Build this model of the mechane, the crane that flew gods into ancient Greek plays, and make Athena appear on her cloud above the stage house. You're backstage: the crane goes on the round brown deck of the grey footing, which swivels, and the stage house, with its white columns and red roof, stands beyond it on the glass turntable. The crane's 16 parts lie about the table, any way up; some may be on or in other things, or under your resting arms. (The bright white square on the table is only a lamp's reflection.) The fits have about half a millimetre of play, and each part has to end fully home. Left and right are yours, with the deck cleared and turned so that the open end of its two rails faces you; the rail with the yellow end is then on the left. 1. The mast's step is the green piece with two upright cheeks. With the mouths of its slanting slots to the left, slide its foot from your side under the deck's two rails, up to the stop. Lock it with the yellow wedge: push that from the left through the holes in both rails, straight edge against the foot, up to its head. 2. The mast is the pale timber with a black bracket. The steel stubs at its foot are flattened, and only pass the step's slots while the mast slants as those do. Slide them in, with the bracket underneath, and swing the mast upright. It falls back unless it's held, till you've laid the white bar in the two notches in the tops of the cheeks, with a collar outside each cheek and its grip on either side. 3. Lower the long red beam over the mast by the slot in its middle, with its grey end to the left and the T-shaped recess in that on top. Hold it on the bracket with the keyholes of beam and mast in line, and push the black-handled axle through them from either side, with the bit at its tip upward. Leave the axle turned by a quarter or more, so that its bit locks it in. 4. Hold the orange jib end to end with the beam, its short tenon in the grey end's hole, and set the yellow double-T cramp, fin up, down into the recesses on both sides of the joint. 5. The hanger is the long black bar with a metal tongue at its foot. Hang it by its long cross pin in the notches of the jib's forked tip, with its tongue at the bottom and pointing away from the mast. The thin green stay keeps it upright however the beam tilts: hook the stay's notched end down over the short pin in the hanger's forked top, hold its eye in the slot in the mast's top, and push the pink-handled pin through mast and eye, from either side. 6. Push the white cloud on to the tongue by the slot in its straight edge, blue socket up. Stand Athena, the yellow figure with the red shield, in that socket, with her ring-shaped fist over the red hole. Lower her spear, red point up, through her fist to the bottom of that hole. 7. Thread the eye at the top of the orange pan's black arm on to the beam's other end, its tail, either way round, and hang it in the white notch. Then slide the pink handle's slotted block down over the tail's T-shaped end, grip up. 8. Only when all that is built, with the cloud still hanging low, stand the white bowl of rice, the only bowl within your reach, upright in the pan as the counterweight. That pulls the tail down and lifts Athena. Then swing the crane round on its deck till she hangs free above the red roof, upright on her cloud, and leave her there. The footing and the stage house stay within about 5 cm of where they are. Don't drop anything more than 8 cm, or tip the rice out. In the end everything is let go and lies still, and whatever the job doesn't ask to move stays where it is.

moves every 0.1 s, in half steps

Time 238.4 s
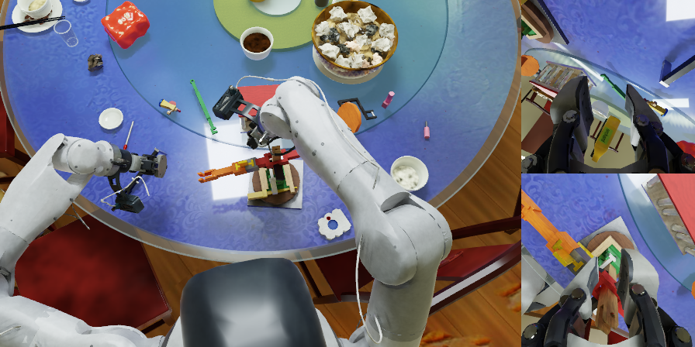C569 R495729355469593521555499583019e553655276 L433754346552583520416545529034e371692261

L472518525496522531500
L472522525498520532500
L470524525498520532500
L471528523496522531500
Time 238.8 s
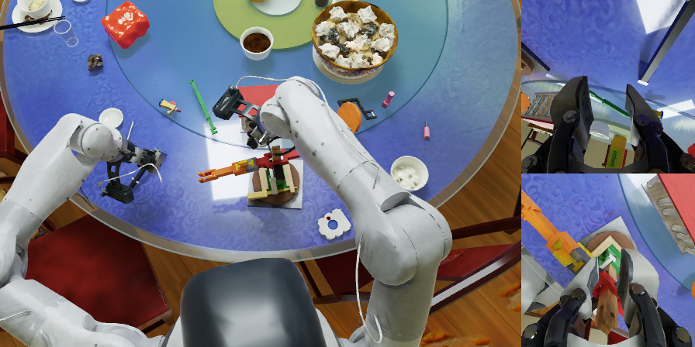C569 R495729355469593521555499583019e553655276 L427759351533594511413526542034e378689271

L470530525496522531500
L474528522495518528500
L480524518497514523500
L483520515497512518500
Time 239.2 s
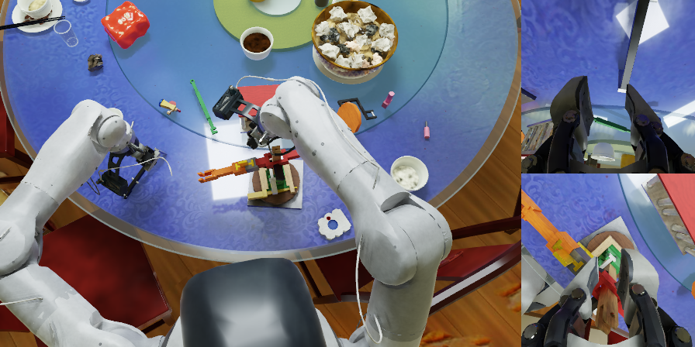C569 R495729355469593521555499583019e553655276 L422765355516599505416511553034e384688278

L491512507498508510500e523476518
L493510508499506508500e524470516
L482508506499506513500
L489508506497506512500
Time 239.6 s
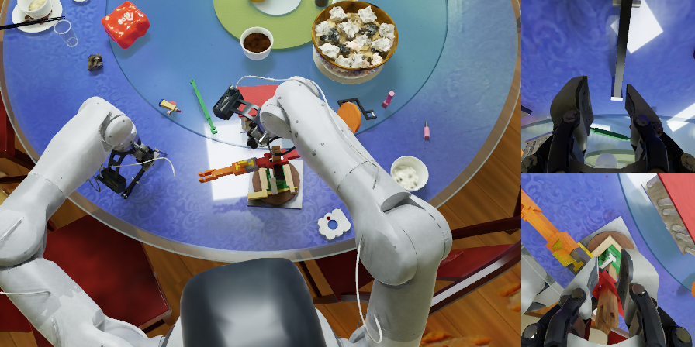C569 R495729355469593521555499583019e553655276 L420767356509600503418505557034e388685282

L493506508498506510500
L493506508499506508500e523480514
L491508505499506508500e523476512
L486506507500506511500
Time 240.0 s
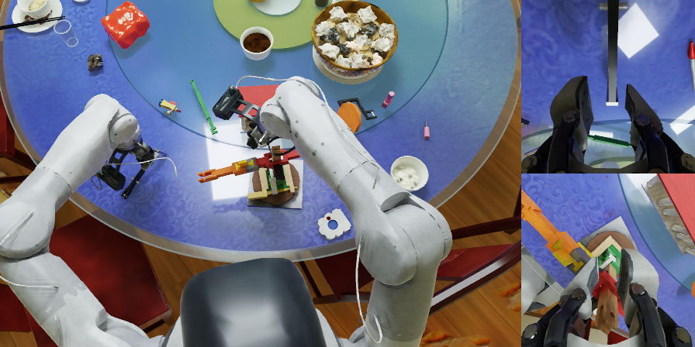C569 R495729355469593521555499583019e553655276 L418769357503600502420501560034e392682284

L494504504500504506500
hold
Le506490502
Le506490502
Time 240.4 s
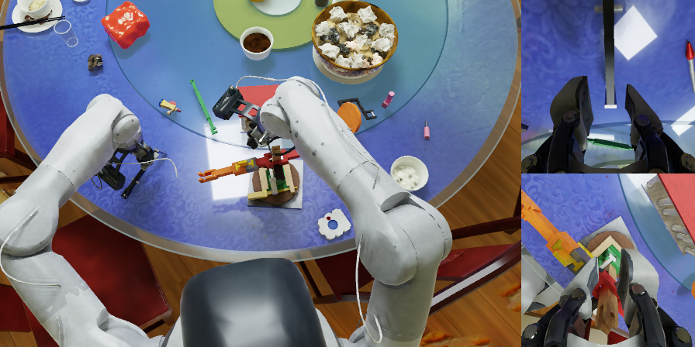C569 R495729355469593521555499583019e553655276 L418770358501600502421500561034e393681285

L499496502
L499496502
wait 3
L501514503
L503528503
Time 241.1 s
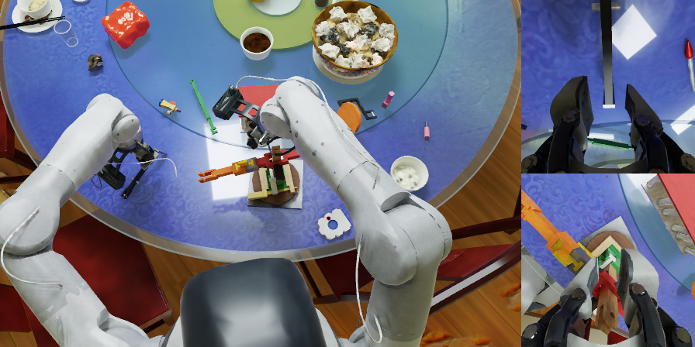C569 R495729355469593521555499583019e553655276 L418771358501600503421500561034e394681285

L501534498
L498522499
L500518500
L502518501e513490505
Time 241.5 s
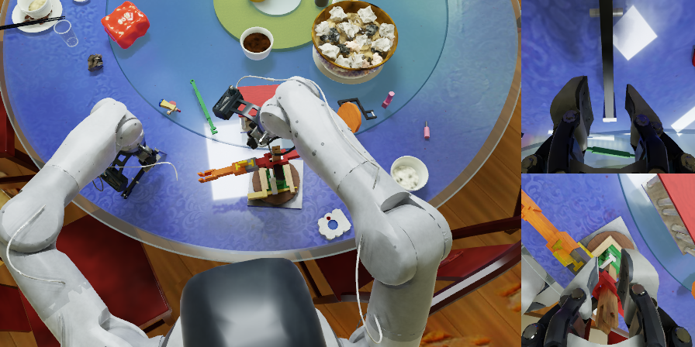C569 R495729355469593521555499583019e553655276 L418775358502600502421500561034e395683286

L500518500e515488506
L494512500
L497506501
L500508500
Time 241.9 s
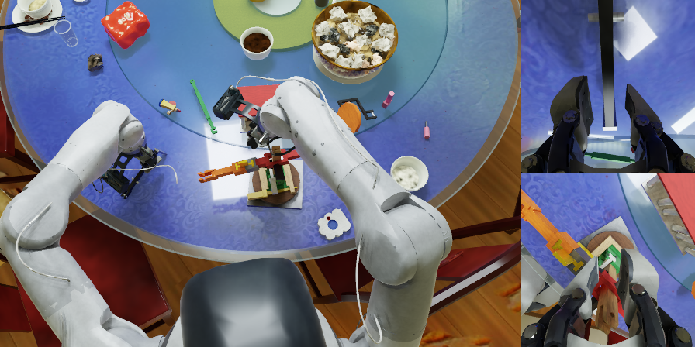C569 R495729355469593521555499583019e553655276 L418778358501600502421500561034e396682287

L500512500
L500514500
L500508500501500498466e509492504
L500504500501500498466e508488501
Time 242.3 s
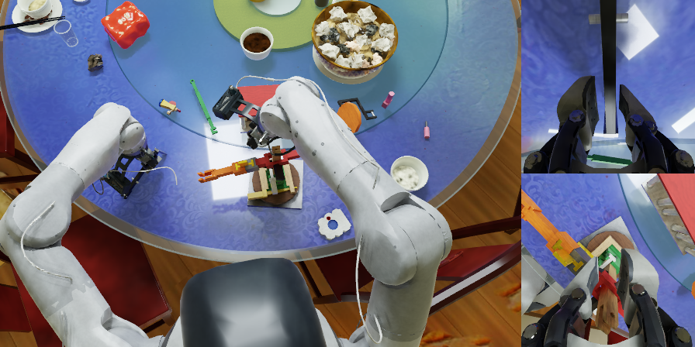C569 R495729355469593521555499583019e553655276 L418780358503600503421500561016e397682288

L496500500499500502479
L500500500499500502490
L500500500500500500490
L501500498500500500490
hold
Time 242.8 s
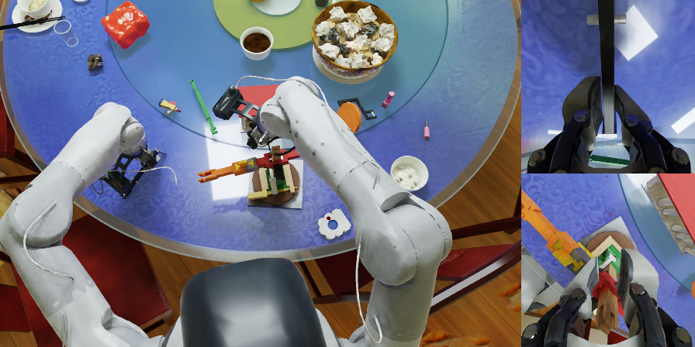C569 R495729355469593521555499583019e554655276 L418779358502600502421500561011e398681288

hold
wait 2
R502482496496506516500 L500478500
R503462493490514529500 L500454500
R509452493487518531500 L501442503
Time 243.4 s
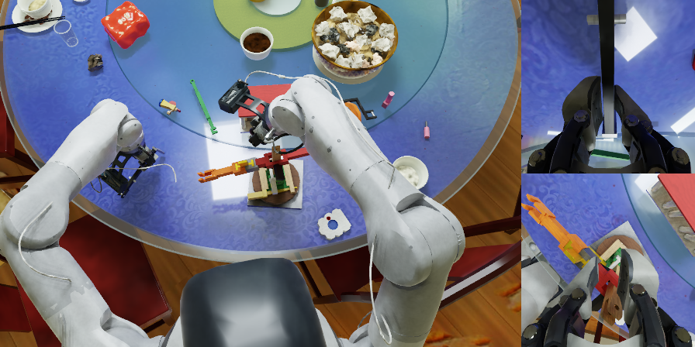C569 R495725354459589519560511579019e559654275 L418774358501600502421500561011e397679287

R506452492487516531500 L505440504
R506454492486518533521 L518438503505490487490
R506454492486518533521 L533432503510480476490
R506456492489516532513 L536432502511478472490
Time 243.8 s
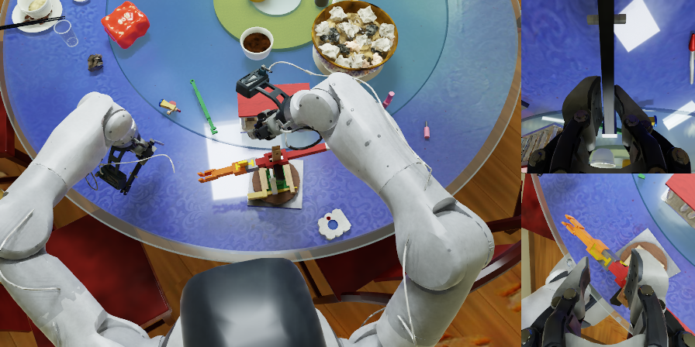C569 R495715353441579518564533569037e570654273 L422762358512599506415507553011e393674281

R506458492489516532500 L539430501514480471490
R506462490486516533500 L537430500513478473490
R506464492486518533500 L539430501511478472490
R506468492487518531500 L540430501511480472490
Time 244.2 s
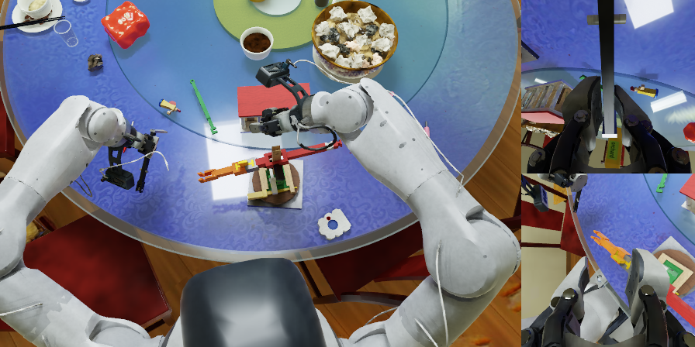C569 R496707351426564520562554557038e580655270 L429748358529594518410520539011e386672273

R506470490487516531500 L537430500511480472490
R506484492492508519500 L524456499509488484490
R506484492492508519500 L523456501509488484490
R503476493489514528500 L532442500510482476490
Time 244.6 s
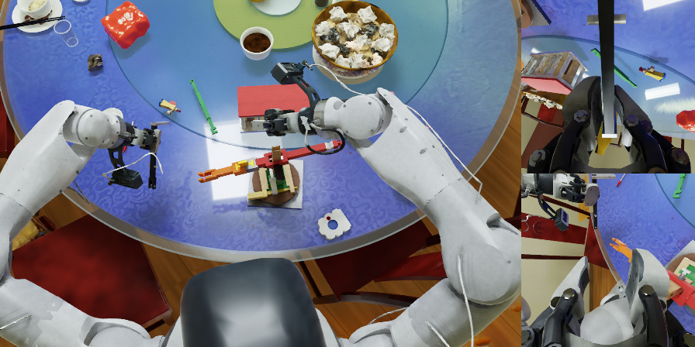C569 R497702350417551523556568548038e587657268 L434738358540587528410532529011e381672267

R504484495492510519500 L522456500507488483490e479514478
R504486491492510519500 L522456498507488483490e479516478
R504476491489514528500 L533444498510482476490
R506476490487516531500 L538430498511480472490
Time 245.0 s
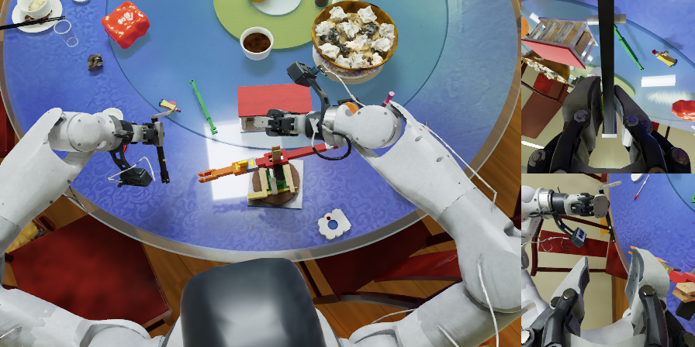C569 R498697349412538528546580537038e594660265 L439728358548579538412544520011e376675262

R506476490487516531500e547528485 L538428498511480472490
R504488491492508519500e532520491 L522456498509488484490
R502488490492508520500 L522458498509488484490
R501482492488514530500 L530442500510482476490
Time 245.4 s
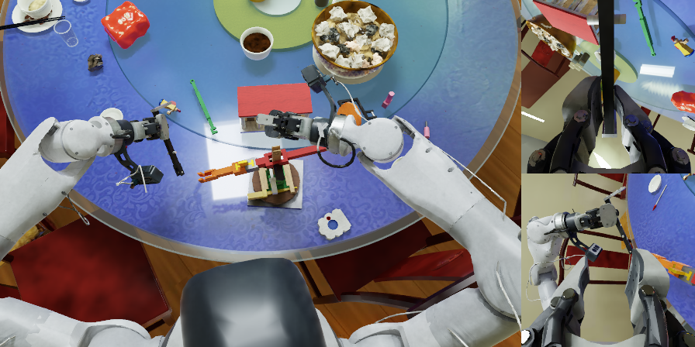C569 R499693348409524534534590528038e600663263 L444718358554568550418556512011e373677257

R503490493491508518500 L523456496509490484490
R502490490492508519500 L523456496508488486490
R506480492489514528500 L528442501509480478490
R503490488491508518500 L523454496509490484490
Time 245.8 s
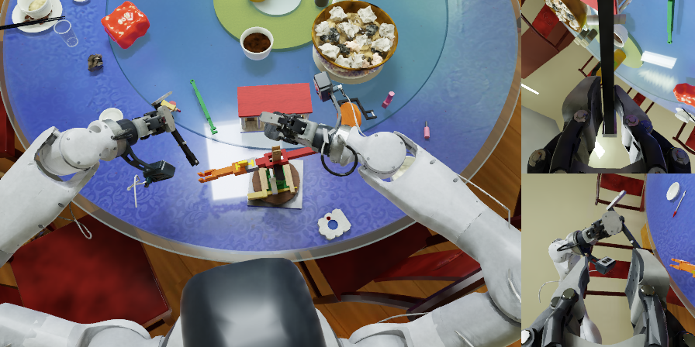C569 R500690347409512541521596519038e605667261 L449708358556558559425566507011e372678254

R502490490492508519500 L523458496507490483490e492516494
R505482493490514529500 L529442499508480475490
R503494493492510519500 L523458496508490486490
R500498489491508518500 L524460495508490486490
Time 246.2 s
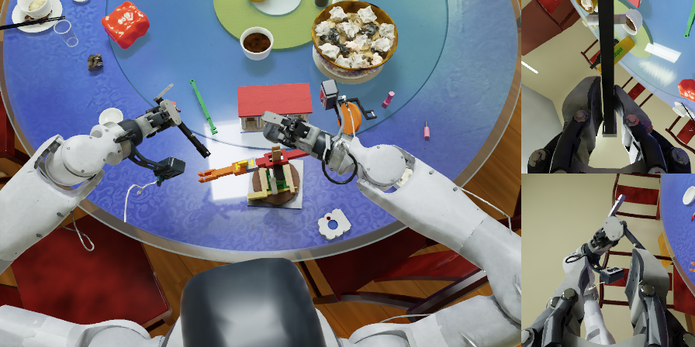C569 R500688346412501548508599513038e608670259 L453699358556547568434575502011e371680253

R504490491489514528500 L528444501510480476490
R502498490492508519500 L524458495508490486490
R500502489492508519500 L524460495506490485490
R505496493489514528500 L529442499510482476490
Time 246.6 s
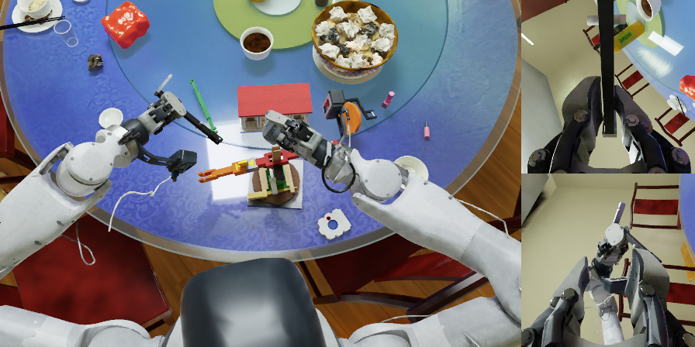C569 R501686346418489556492599507038e610673259 L457690358553535577446584499011e371680253

R500504489491508518500 L526460495508490486490
R502502490491508518500 L526462495506490485490
R507496494489514528500 L529444499509480478490
R502502490489512528500 L546444493510484480490
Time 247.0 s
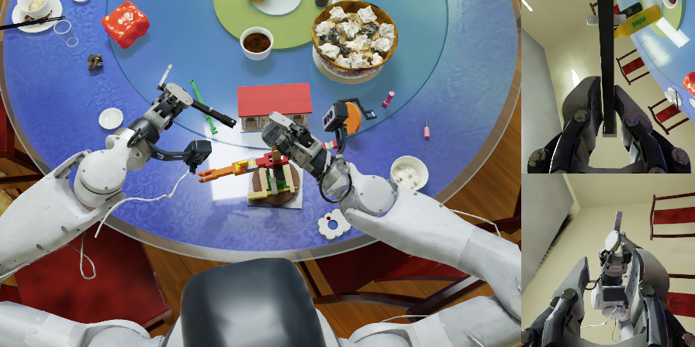C569 R503685345426480564475597502038e611675260 L462680358547524585458591498011e372678256

R500504489488510523500 L551460493508492486490e519492538
R501502492491508518500 L545470497506494490490e519496538
R499502493495504513500 L534478497503496493490
R498502495498502506500 L529488497
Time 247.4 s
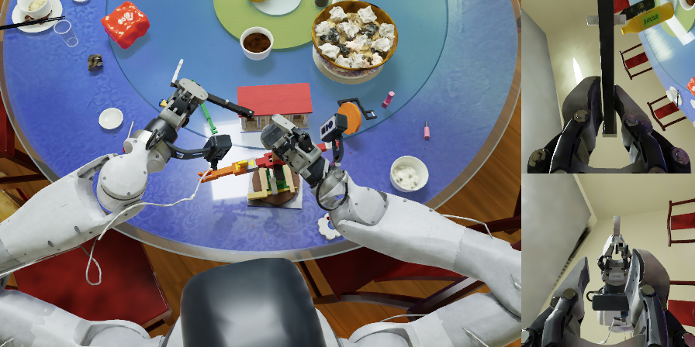C569 R503685344432475569464593499038e611677262 L470675357544518588464593499011e376676262

R497504497 L527494498
Re507514503 L524496499
Re507516503 L520496499
L514496502
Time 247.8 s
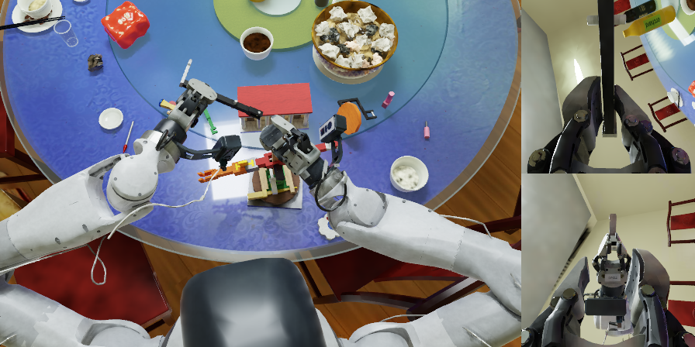C569 R503685343432475569464593498038e612678262 L474675357544518588464593499011e378675264

L513496501
L513496499
L515496500
L513496501
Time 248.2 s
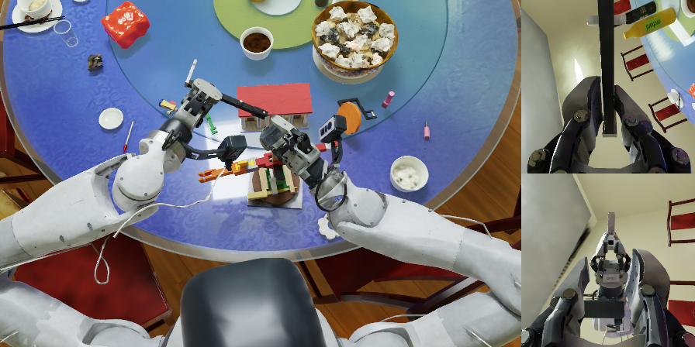C569 R503685343432475569464593498038e612678262 L476675357544518588464593499011e379674266

L506496500
hold
hold
hold
hold
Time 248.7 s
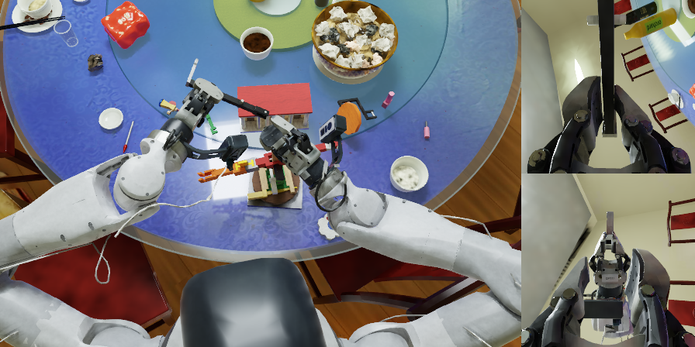C569 R503685343432475569464593498038e612678263 L477674357544518588464593499011e380673266

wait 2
R487496512
R477494519497500501500
R476494521
R486496514
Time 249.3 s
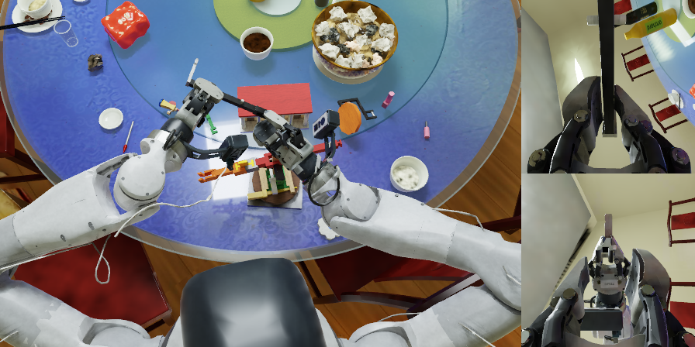C569 R499684346432475569463593497038e609677266 L477674357544518588464593499011e380673266

R488496513
R489494515
R488494513e494506515
R491496511e495508513
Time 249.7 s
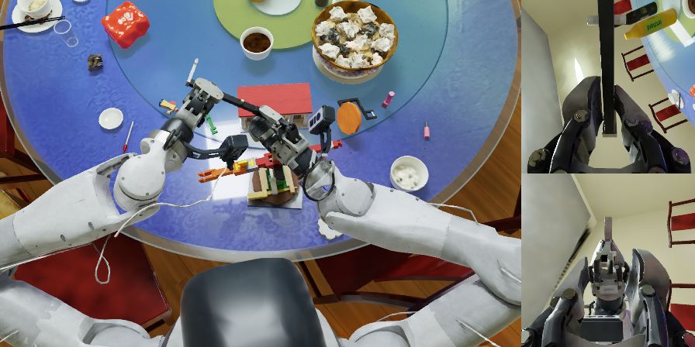C569 R497683348432475569463593497038e607677268 L477674357544518588464593499011e380673266

R491496511
R490496513
R490496509
R496498505500498500462
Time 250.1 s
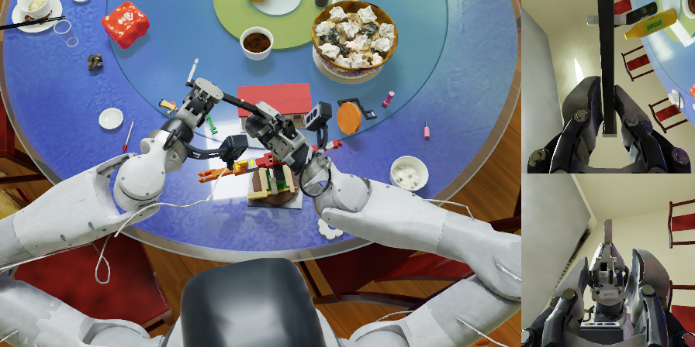C569 R495683350432475569463593497032e606677270 L477674357544518588464593499011e380673266

R498498504500498500462
R500500504499500502475
R501504503498502499484
R501504503498502499484
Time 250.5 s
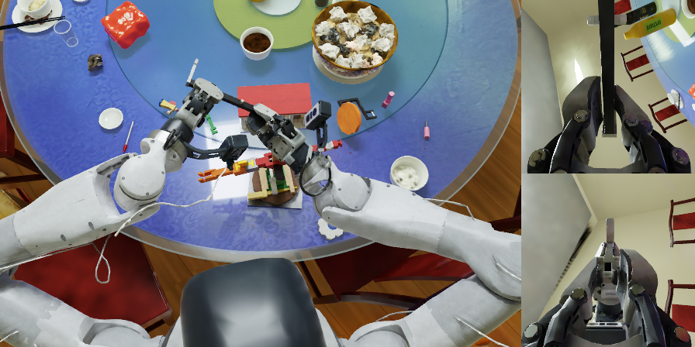C569 R495682350432475569463593497017e606677270 L477675357544518588464593499011e380674266

R501504503498500499484
R499504502
R499504502
R499504502
R499504502
R499504502
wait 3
L500500500500500500516
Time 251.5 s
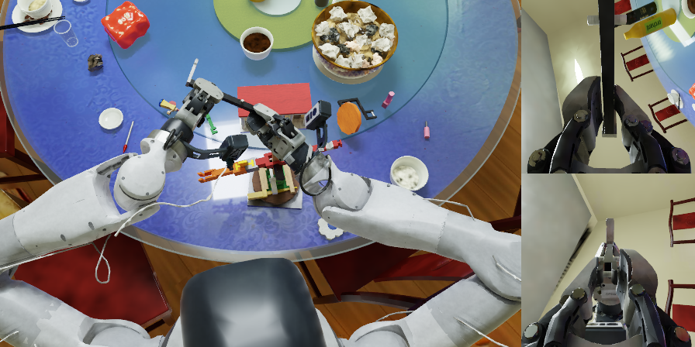C569 R495682350432475569463593497017e606677270 L477674357544518588464593499012e380673266

L500500500500500500516
L500500500500500500513
hold
R502496501
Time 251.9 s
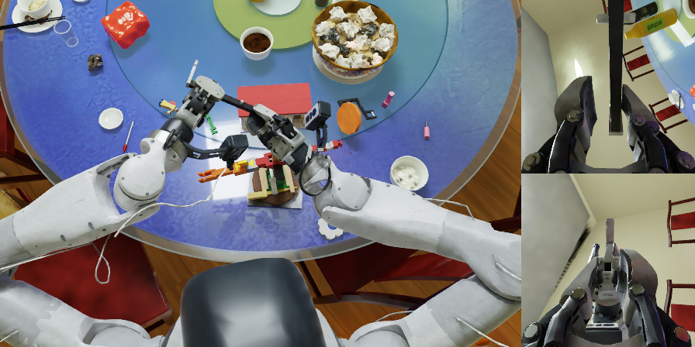C569 R495683350432476569464593496017e605677270 L477674357544517588464593499026e379674266

R502496501
R502496501
R500496500 L490500483
R500496500 L482496465
L480490459
L485490463
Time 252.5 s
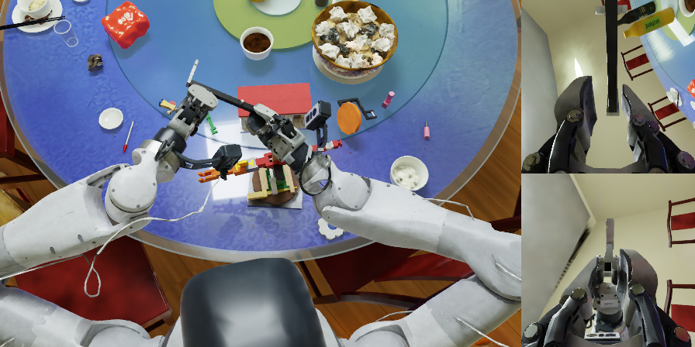C569 R495683350432476569464593496017e605677270 L474673351544518588464593499026e376675262

L486492471
L492496484
L493498486
L493498484
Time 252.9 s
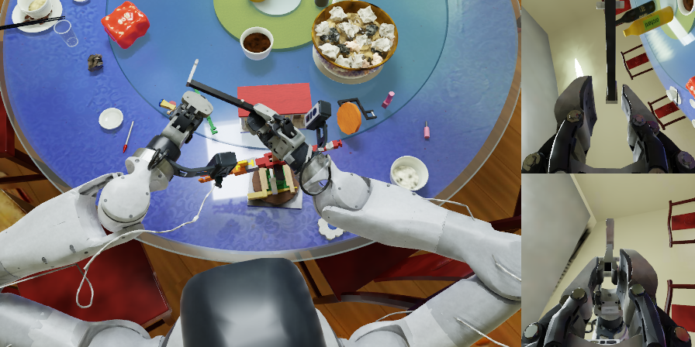C569 R495683350432476569463593496017e605677270 L472672347544518588464593499026e374676258

L493496486
L494496489
L495498487
L495498487
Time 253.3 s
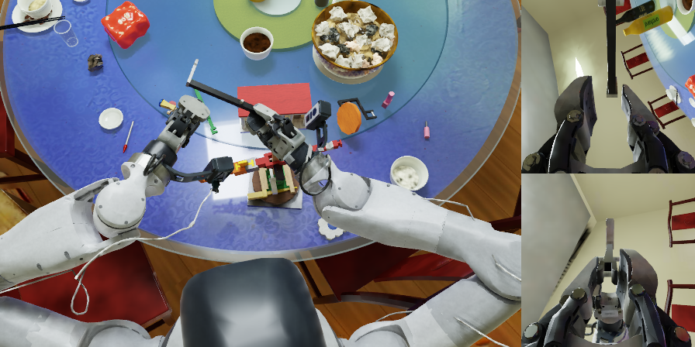C569 R495683350432476569463593496017e605677270 L471672345544518588464593499026e373676257

L494498489
L497500492
L500500496
hold
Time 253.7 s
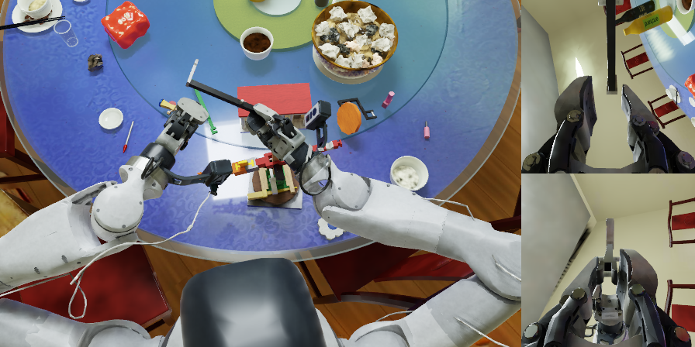C569 R495683350432476569463593496017e605677270 L470672344544518588464593499026e372678254

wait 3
R494506498507494494490 L484526491498508499500
R487512495513490488490 L472550484498516499500
R486520497515488485490 L461570484496518498500
R492516499508492490490 L476548490496510500500
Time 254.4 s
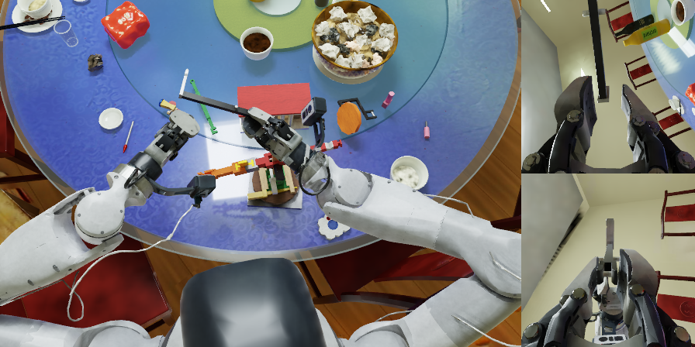C569 R493684349425475561470595502017e605677271 L465679341553517583464593503026e367686246

R495514502508494490490 L475548492494510500500
R486516497514490486490 L474554485498518499500
R486520498515488485490 L459570485494516498500
R493514501508494490490 L475548492494510500500
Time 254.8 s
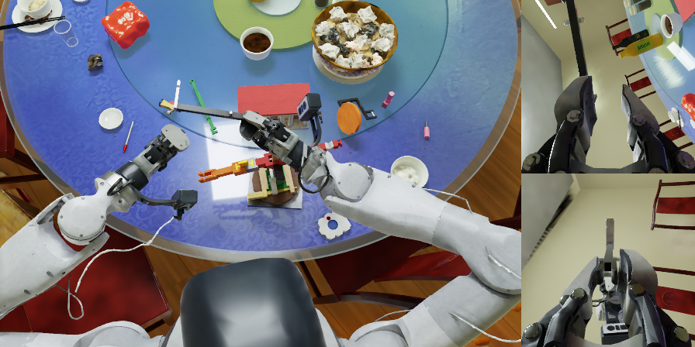C569 R490687348419476553478597510017e603676272 L460689338562519576465593506026e365693236

R495514502508494490490 L475544492496510500500
R487516495512488486490 L469552485498516499500
R486520498515488485490 L459568485494516498500
R493512501508494490490 L474546494494510498500
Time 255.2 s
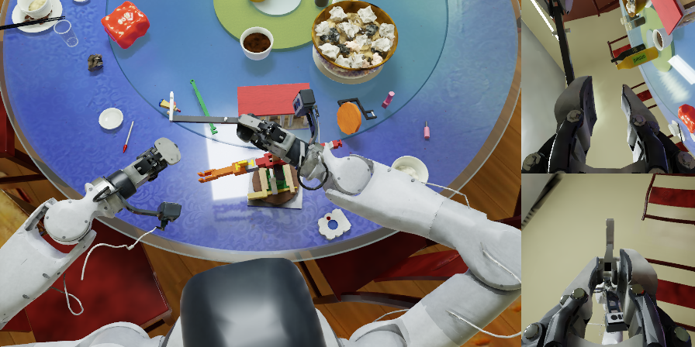C569 R487689347413479545486598517017e602676274 L455699334571519568466594509026e364697228

R493514501508494490490 L474546494496510500500
R488516497513488488490 L469556485497516501500
R486518497515488485490 L458568487494516498500
R493512501508494490490 L473544493496508498500
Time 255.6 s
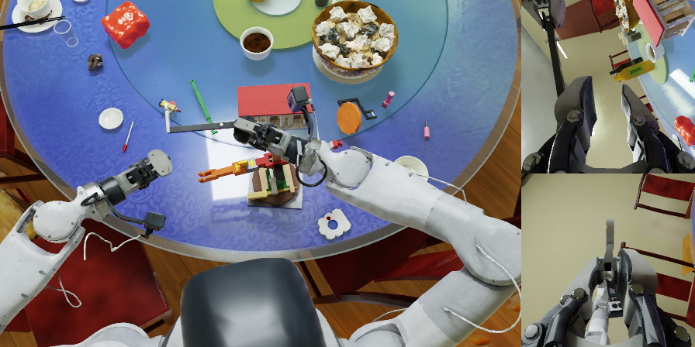C569 R485692346409483537492597525017e600675275 L450708332578520560467594511026e364699224

R492510499508494490490 L473546493496508500500e502490490
R488516497514490486490 L470554483498518499500e500488494
R486518497515486485490 L458568487496518500500
R493512501508492490490 L472546495496508500500
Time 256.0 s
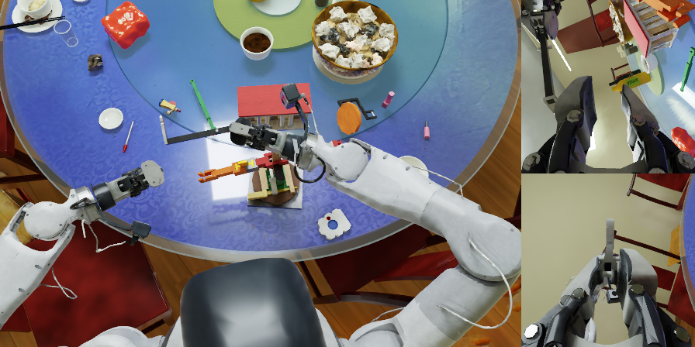C569 R482694345405488528498594533017e597674277 L444718329584520550469594514026e364698223

R493512501510494491490 L474546494496510500500
R488518497514490486490 L472556484497518501500
R486518498515488485490 L461570484495518502500
R493510501507494492490 L476544490496510500500
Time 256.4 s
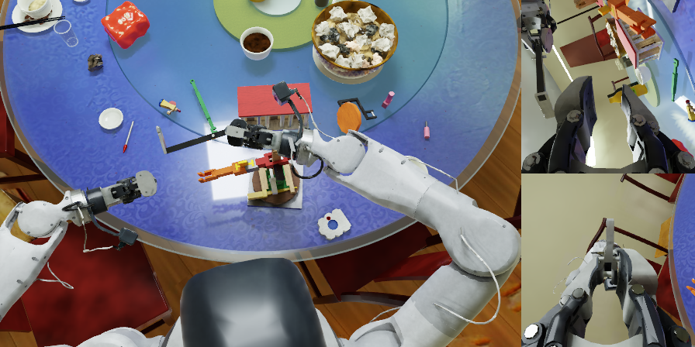C569 R480697344402494520503591541017e594673279 L439727326589521540470594516026e364698225

R491512501507494492490 L475546492496510500500
R486516497514488486490 L470556483496516498500
R486518497515486485490 L461570484494518500500
R493510501508494490490 L475546492496510500500
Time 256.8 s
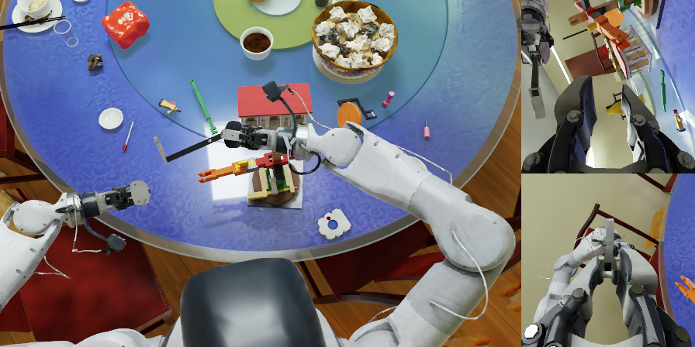C569 R477699343401501513507587549017e590672281 L433737323593521530473595518026e364697229

R487514499513490488490 L489520500
R481522494521484480490e479502515 L500504500
R478524495524482478490e473502517
R478522495524480478490 L501504498
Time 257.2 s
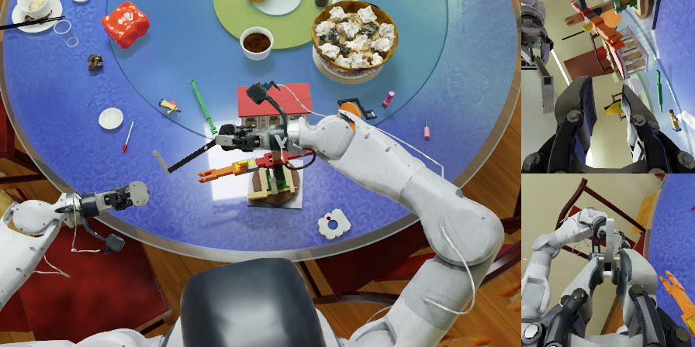C569 R474704341401514501512577563017e585672283 L433738323593521530473595518026e364697230

R476522495524480478490 L501504498
R476522496524482478490 L501504498
R476522495524482478490 L501504498
R478522495524480478490e465504516 L501504498
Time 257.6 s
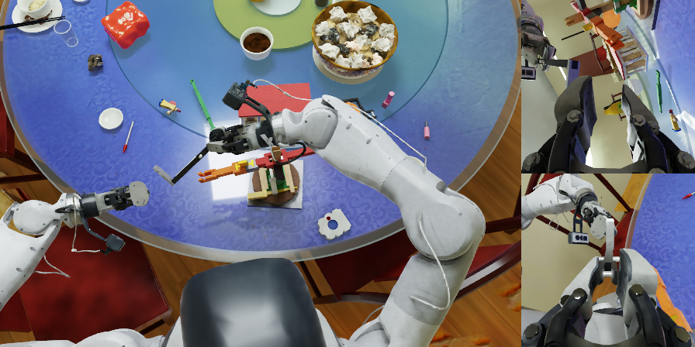C569 R469709339406532491514561578017e577670286 L433738323593521530473595517026e364697230

R478522495524480478490e465508516
R476520496521482480490
R474522494522480479490
R476524495524480478490
